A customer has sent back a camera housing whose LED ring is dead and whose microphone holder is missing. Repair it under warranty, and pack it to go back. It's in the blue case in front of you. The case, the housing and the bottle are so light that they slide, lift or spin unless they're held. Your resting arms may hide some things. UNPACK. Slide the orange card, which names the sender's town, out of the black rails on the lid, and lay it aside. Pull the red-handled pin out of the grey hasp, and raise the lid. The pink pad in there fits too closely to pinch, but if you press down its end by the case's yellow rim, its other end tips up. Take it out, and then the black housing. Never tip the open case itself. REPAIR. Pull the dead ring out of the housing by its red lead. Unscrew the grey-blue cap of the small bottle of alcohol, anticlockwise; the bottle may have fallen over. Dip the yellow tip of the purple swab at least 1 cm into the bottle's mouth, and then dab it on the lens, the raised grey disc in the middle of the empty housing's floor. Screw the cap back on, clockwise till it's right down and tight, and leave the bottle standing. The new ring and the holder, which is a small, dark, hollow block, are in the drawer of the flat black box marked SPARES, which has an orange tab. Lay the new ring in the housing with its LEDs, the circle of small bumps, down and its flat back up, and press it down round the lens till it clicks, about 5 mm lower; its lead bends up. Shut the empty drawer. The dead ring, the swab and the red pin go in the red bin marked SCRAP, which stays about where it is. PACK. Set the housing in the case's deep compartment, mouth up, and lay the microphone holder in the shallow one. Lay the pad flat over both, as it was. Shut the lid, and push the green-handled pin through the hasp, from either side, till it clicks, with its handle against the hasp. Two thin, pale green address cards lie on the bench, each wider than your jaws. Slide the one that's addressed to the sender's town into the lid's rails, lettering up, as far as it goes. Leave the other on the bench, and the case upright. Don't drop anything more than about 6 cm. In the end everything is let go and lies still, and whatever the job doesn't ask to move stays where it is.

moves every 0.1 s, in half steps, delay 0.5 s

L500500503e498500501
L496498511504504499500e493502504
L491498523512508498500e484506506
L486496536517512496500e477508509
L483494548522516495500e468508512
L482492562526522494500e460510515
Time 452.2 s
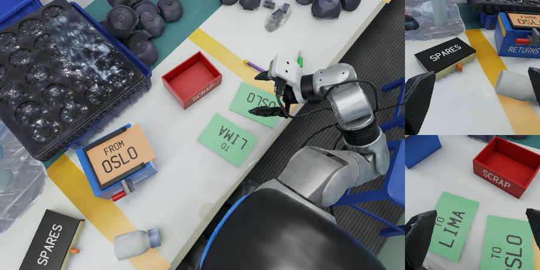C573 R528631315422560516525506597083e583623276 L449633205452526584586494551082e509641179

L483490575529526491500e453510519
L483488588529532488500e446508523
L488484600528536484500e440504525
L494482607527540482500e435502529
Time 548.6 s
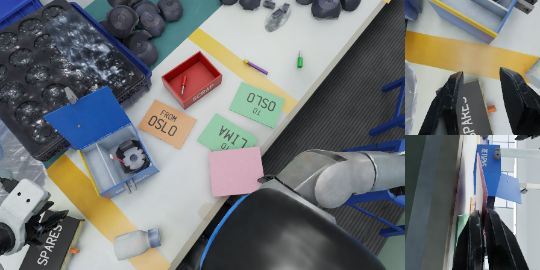C573 R535662269401511501489401499003e591610268 L428633252525588540586499449030e454588205

R497498500501500502520
hold
hold
hold
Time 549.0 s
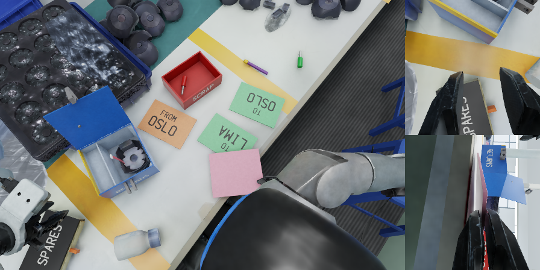C573 R536666269401511500489401499011e589614267 L428633252525588540586499449030e454588205

hold
R498512501
R498524501
R503522500
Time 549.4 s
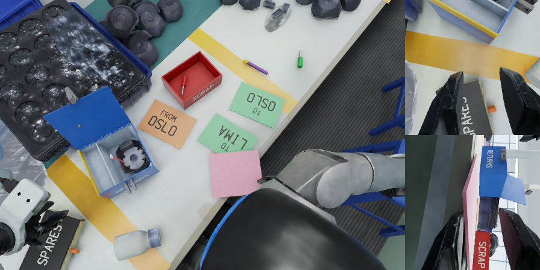C573 R536666269401511500489401499031e589614267 L428633252525588540586499449030e454588205

R519510497
R529500497
R536498499
R537498500
R537498500
R537498500
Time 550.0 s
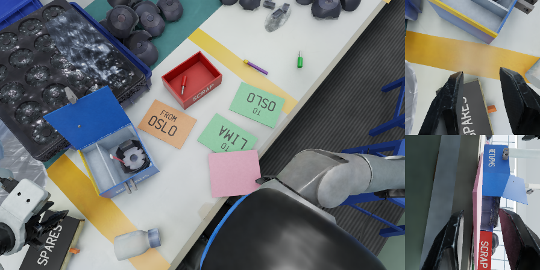C573 R535668269401510501490401498031e588617267 L428633252525588540586499449030e454588205

R527500501
R516488500499498498486
R508476501499498498486
R503468500499500498492
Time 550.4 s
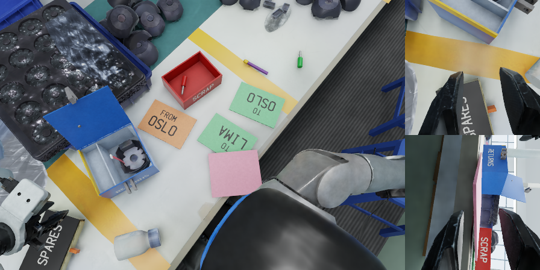C573 R541668269400510501490400499031e589616267 L428633252525588540586499449030e454588205

R500468503
R498468504
R500468506
R498472504
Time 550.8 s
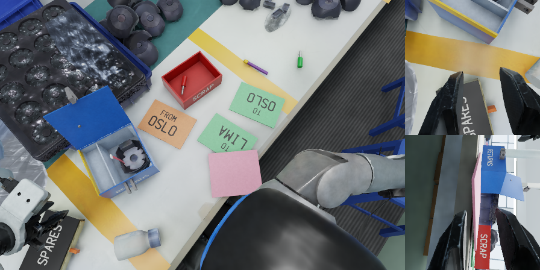C573 R544666269401510500490401499022e589614267 L428633252525588540586499449030e454588205

R498472504
R498470504
R501468504
R500466506
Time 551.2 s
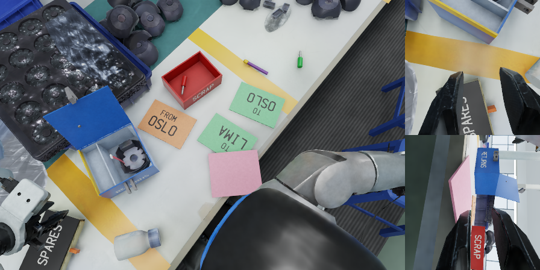C573 R544661268401511499489401500017e591608268 L428633252525588540586499449030e454588205

R498466504
R498466504
R498472504
R498484504
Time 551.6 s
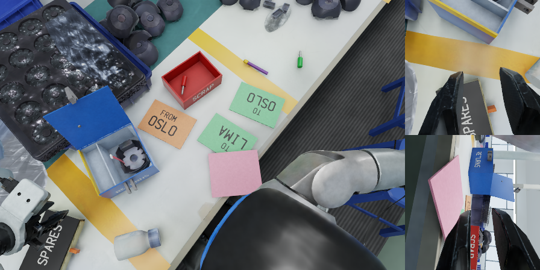C573 R544654268401511499489401500017e592602269 L428633252525588540586499449030e454588205

R498494504
hold
hold
R503502503
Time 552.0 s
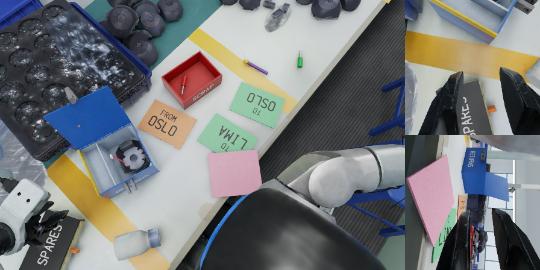C573 R544648268401511499489401500017e592597269 L428633252525588540586499449030e454588205

R504502502
hold
hold
hold
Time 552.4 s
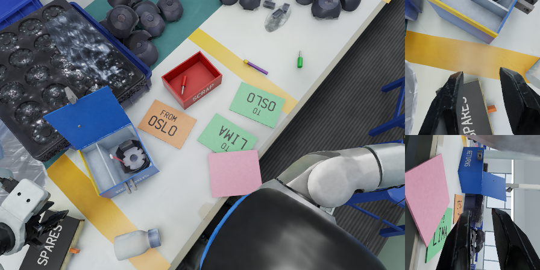C573 R544647268401510499490401499017e592596270 L428633252525588540586499449030e454588205

hold
R498500501e498502501
R491500502501498504500e498508504
R481502503502494509500e498516510
R470502505503492513500e496524514
R461502504502488514500e496528520
R453500506503486519500e491534523
R444496505503484521500e488538529
R437492503504482523500e484540534
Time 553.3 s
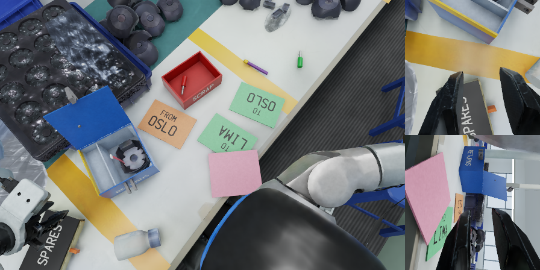C573 R544648269400510499490400498017e592596270 L428633252525588540586499449030e454588205

R433488502505478525500e480540538
R430482501509476526500e472542542
R429478500511474528500e468540546
R426472497512472527500e462536548
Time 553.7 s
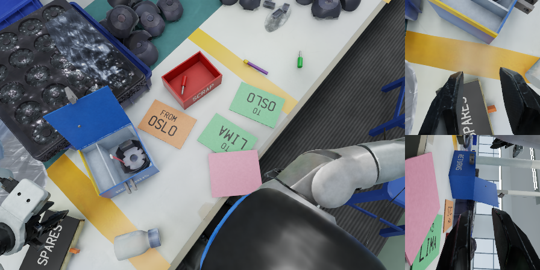C573 R536648271400499491501400494017e591602274 L428633252525588540586499449030e454588205

R425468495512472527500e458532549
R428464493515472527500e453526550
R431460490518470527500e449522551
R434456488519470526500e446514551
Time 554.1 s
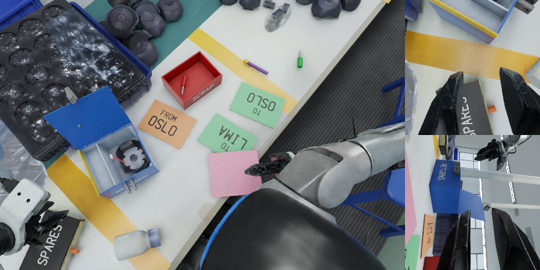C573 R524646272404485477518402490017e587609281 L428633252525588540586499449030e454588205

R437452488521470524500e445506549
R443450485522472523500e445500547
R447448484524474525500e445494544
R452448483525476523500e446488541
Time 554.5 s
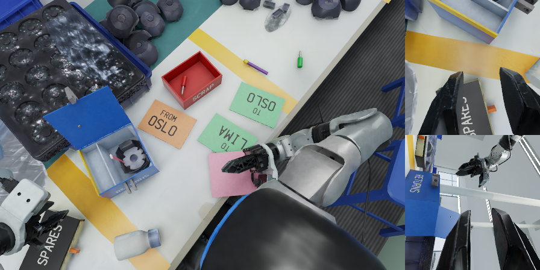C573 R510640271414472456538409485017e578615291 L428633252525588540586499449030e454588205

R456448482525476523500e447482537
R462450483525478521500e451478531
R466450484525482521500e455476528
R471454485524484519500e460474524
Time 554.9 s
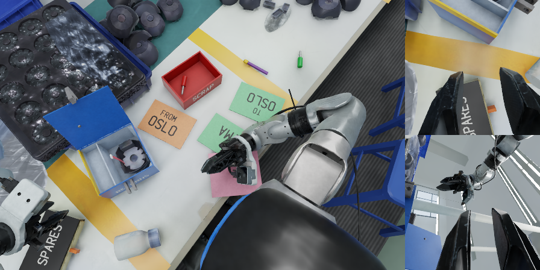C573 R499633269428468438553417481017e568616300 L428633252525588540586499449030e454588205

R474454485521486519500e464474520
R477458488520488517500e467474517
R481460490519490516500e472476513
R485464492516492515500e478478511
